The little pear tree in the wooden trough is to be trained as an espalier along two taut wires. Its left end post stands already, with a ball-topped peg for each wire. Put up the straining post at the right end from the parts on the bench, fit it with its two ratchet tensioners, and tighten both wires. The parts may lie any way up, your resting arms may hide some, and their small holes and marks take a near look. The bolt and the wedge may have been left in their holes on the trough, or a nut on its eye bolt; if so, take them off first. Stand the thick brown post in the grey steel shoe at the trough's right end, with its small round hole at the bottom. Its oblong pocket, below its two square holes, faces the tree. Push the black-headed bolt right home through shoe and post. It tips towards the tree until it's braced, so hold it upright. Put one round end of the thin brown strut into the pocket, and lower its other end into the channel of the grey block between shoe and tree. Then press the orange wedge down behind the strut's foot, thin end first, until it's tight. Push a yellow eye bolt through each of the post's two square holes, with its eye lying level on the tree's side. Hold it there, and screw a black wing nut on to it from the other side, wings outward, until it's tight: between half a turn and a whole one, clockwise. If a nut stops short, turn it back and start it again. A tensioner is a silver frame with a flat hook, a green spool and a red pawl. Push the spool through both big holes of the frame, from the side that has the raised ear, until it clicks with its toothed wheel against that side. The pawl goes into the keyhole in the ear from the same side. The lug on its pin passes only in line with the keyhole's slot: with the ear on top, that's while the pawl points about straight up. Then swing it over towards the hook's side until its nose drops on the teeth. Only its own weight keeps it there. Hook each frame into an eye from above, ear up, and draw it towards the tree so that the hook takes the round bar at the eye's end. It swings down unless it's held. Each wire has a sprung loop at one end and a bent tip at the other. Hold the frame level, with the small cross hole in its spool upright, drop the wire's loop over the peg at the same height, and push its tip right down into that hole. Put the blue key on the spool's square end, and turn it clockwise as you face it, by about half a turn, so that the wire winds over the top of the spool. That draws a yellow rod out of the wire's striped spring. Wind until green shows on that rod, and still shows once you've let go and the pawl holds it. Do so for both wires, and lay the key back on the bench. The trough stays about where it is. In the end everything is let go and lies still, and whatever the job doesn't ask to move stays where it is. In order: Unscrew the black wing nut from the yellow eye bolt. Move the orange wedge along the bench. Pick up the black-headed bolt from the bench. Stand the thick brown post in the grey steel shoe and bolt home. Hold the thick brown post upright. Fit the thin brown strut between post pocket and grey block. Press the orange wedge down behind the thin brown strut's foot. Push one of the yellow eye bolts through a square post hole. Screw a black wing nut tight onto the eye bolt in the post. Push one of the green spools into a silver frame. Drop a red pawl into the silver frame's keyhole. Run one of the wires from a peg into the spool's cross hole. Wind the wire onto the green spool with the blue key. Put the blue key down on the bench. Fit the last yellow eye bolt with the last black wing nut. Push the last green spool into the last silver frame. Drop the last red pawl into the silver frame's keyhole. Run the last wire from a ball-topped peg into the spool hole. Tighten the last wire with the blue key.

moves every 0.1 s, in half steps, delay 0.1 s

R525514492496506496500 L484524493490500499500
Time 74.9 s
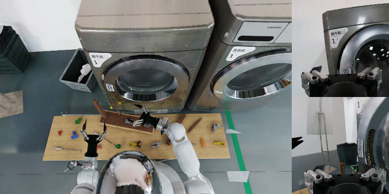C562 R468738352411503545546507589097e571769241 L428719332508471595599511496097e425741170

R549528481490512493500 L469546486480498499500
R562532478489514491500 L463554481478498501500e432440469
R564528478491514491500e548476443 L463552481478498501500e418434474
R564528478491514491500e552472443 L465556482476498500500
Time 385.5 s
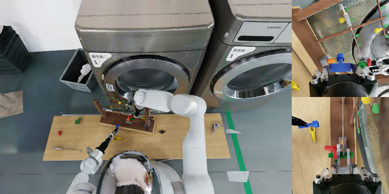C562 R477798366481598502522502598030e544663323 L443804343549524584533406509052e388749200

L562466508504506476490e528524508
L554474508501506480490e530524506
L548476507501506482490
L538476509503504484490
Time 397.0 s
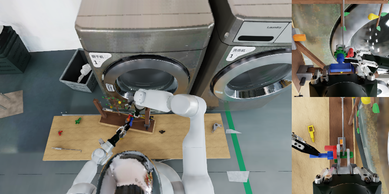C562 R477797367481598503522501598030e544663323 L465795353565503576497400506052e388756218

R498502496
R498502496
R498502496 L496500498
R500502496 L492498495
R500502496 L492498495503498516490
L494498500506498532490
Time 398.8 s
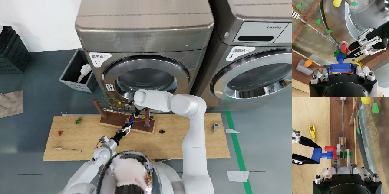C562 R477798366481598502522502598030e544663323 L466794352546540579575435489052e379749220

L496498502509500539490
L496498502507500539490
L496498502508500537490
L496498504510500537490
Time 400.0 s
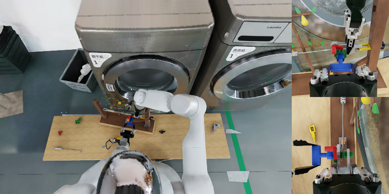C562 R476798366481598502521502598030e544663323 L467794351510549587598512482052e386757231

L494500504509500539490
L494500504509498539490
L496500504507498539490e515508541
L494498504507500539490e511506547
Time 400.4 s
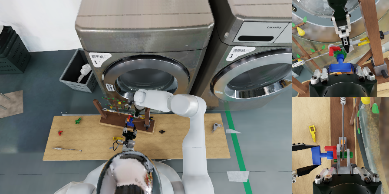C562 R476798366481598502521502598030e544663323 L467794351496544590589542484052e391760238

L494498506509500539490
L494500504509500539490
L494500504506500524490
L494498506503502510490
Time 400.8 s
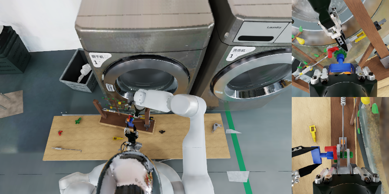C562 R476798366481598502521502598030e544663323 L467795351487537592577562485052e392760249

L494498504
L494498504
L494498504
L494498504
L494498504
L494498502
L494500502499498490490
L494500502495498478490
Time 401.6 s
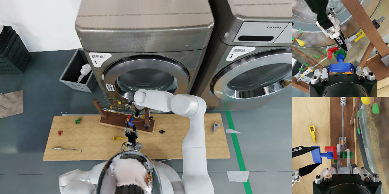C562 R476798366481598502521502598030e544663323 L467795351489538592578560485052e390758251

L494500502496498474490
L494500502496498474490
L494500502497498486490
L494500502e494494506
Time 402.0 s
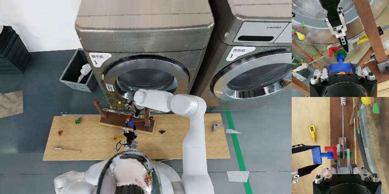C562 R476798366481598502521502598030e544663323 L467795352495542591587546484052e387756250

L494500500e495496508
L494500500
L494500500
L494500502
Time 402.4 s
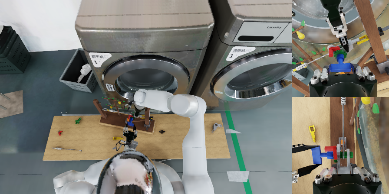C562 R476798366481598502521502598030e544663323 L467795352495542590588546484052e386756250

L496500502
L496500502
L496500502499498492490
L496500502497498482490
L496500502495500480490
L496500500495500480490
L496500500495498480490
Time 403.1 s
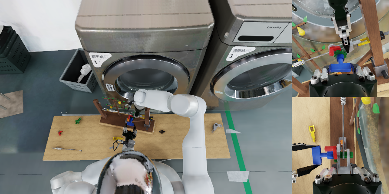C562 R476798366481598502521502598030e544663323 L467794352501545589593532483052e383753249

L496502500495498480490e478482505
L496502500495498480490e476480504
L496502502495500482490
L496502502495500482490
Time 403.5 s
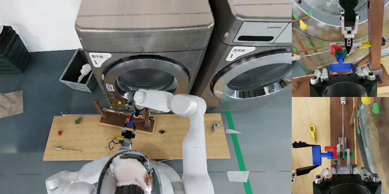C562 R476798366481598502521502598030e544663323 L467794352506547588597518483052e379750249

L496502500495498482490
L496502500495498480490
L496502500495500480490
L496502500497500490490
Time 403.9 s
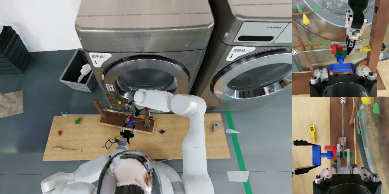C562 R476798366481598502521502598030e544663323 L467794352515549586598501483052e376748247

L496502500
L496502500
L496502500
L496502500
L496502500
L496502500
L496502502
L496502502500498500517
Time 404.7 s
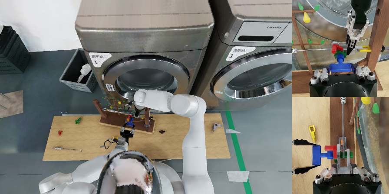C562 R476798366481598502521502598030e544663323 L467794352515549586598500483052e375747246

L496502500500498500517
L498502500500498500515
L508502499500502498505
L506502498
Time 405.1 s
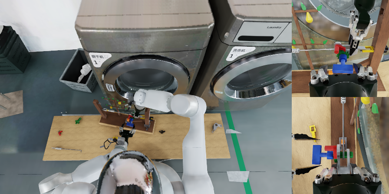C562 R476798366481598502521502598030e544663323 L465794352514549586599500484067e375747246

L504500496
L504500498
L502500496514502497500
L500498494528502496500
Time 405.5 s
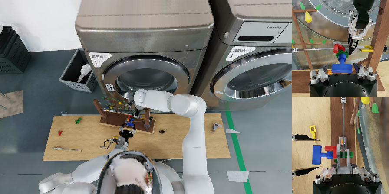C562 R476798366481598502521502598030e544663323 L466792353515543589599499483068e375747245

L497516486528502496500
L499512492528502496500
L498512496528502496500
L500512498528502494500
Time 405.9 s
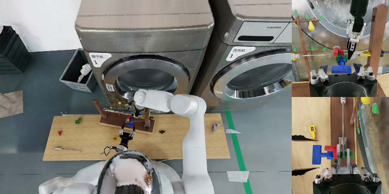C562 R476798366481598502521502598030e544663323 L466793351518524596598500482068e375748241

L498514500526502496500
L498514502522502497500
L498512504514500499500e521518489
L500510502508500499500e517514489
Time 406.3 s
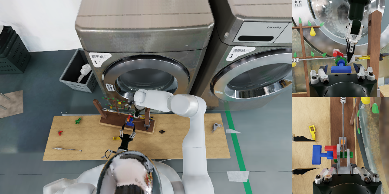C562 R477798366481598502521502598030e544663323 L466794351519504598598500481068e379751240

L500504502504500498460
L498502502502500500460
L500498500502500500460
L500498500500500500460
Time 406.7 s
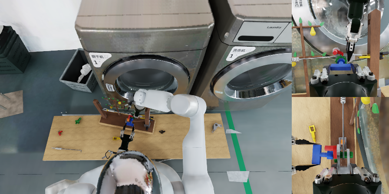C562 R477798366481598502521502598030e544663323 L466795351519502598598500481053e380752239

L500498502500500500460
L500498502500500500460
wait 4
L500500500503500516490
L502498500506500530490
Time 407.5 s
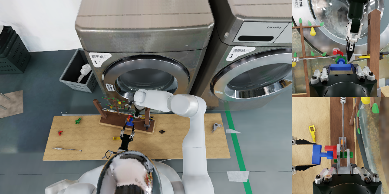C562 R477798366481598502521502598030e544663323 L466795351519502598598505481053e380752239

L502498500508500535490
L502500500508502535490
L500500500508502535490
L502500500508502535490
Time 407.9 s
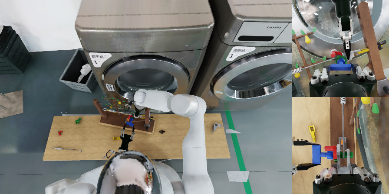C562 R477798366481598502521502598030e544663323 L466795351519502598594528481053e380752240

L502500498508502535490
L502500498508502535490e502502496
L502500498508500535490e502502496
L502500500508500535490
